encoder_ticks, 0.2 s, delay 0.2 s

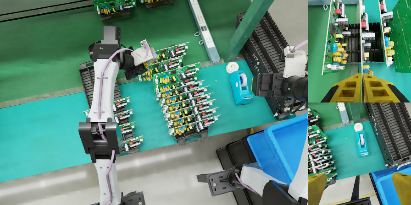R joints -26 76 98 -84 -6 -11, 252 -335 308, 46 -10 -88, -23 -97 0, 94. L joints -14 134 130 -69 38 67, 472 12 153, 7 -65 -76, -100 -7 -3, 2. Camera 80 71 939, 30 -7 -95, -23 -97 0
1753,2913,3158,1093,1979,1919,94,1892,3576,3527,1258,2480,2812,2

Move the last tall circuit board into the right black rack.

1753,2913,3158,1093,1979,1919,94,1886,3574,3523,1303,2504,2803,0
